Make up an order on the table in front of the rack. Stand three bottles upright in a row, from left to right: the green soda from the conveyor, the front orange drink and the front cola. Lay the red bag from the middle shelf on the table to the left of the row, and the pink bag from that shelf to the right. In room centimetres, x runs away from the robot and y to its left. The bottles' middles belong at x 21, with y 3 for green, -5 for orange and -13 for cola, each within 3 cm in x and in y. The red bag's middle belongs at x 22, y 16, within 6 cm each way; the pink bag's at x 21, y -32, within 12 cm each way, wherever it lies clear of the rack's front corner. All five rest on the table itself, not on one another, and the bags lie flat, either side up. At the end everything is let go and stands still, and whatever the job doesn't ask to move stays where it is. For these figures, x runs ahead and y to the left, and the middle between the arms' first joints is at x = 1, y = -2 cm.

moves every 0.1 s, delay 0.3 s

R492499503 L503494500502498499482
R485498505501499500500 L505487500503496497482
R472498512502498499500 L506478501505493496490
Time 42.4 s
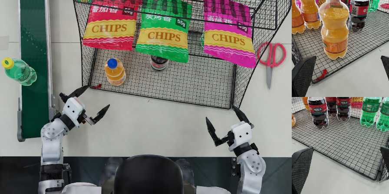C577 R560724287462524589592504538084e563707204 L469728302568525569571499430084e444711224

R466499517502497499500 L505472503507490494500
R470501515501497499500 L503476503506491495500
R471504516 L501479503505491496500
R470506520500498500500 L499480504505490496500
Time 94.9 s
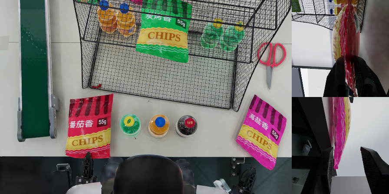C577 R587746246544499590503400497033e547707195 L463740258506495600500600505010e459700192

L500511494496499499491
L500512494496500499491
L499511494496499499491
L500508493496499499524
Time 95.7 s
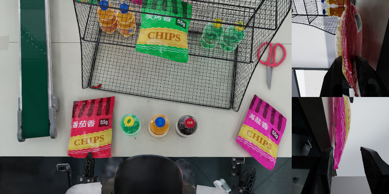C577 R587746246544499590503400497033e547707195 L463745258506499600500600501022e459703194

L499504493
L499504494
L499504494497499500500
L500503494
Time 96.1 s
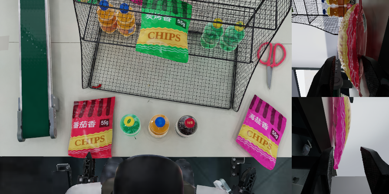C577 R587746246544499590503400497033e547707195 L463745258506499600500600501032e459703194

L500503494497499499500
L500503493
L500504493497500499500
L499504493497499499500
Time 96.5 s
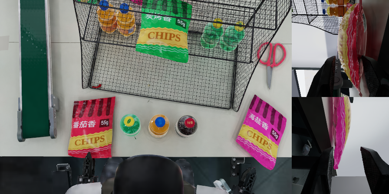C577 R587746246544499590503400497033e547707195 L462745259506499600499600501032e459703194

L499504493497499499500
L499504493497499499500
L500504493497500499500
L499504493497500499500
L499503494
L499503494
L499503494
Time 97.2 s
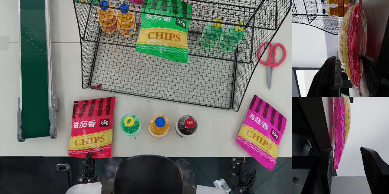C577 R587746246544499590503400497033e547707195 L463745258506499600500600501032e459703194

L499503495
L498503495
L498503495
L498503495
L498502495
L499502495
L499502496
L499502497
L498502497
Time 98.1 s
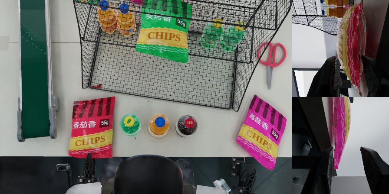C577 R587746246544499590503400497033e547707195 L463745258507500600500600500032e458702194

L498501497
L499501497
L499501497
L499501497
L499501497
L499501497
L499501497
L498501498
L499501499
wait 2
L499500492
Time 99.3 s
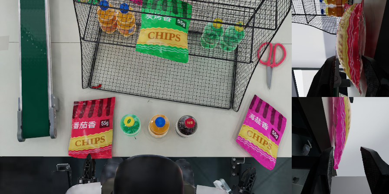C577 R587746246544499590503400497033e547707195 L463746257506501600500600499032e458702193

L499500486
L499501482
L500501483
L500501485
L501501487
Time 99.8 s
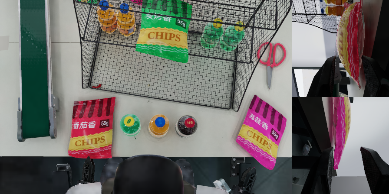C577 R587746246544499590503400497033e547707195 L462745254506501600500600499032e458701193

L501501489
L501501492
L501501492
L501501491
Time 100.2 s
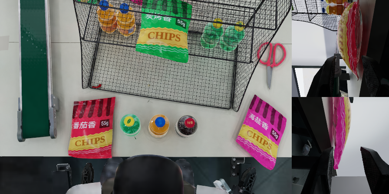C577 R587746246544499590503400497033e547707195 L462745250505501600500600499032e459700192

L501501490
L501501492
L501501495
L501501497
